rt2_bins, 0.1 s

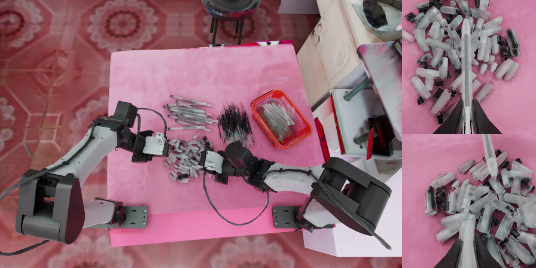R 163 26 38, 11 80 -59, 99 -14 0, 9. L 205 169 67, -8 -59 -80, -99 12 0, 9. Camera 0 40 862, 33 -1 -94, 0 -100 1

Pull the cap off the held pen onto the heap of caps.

0 128 128 127 128 128 128 192 128 128 128 128 128 128 255
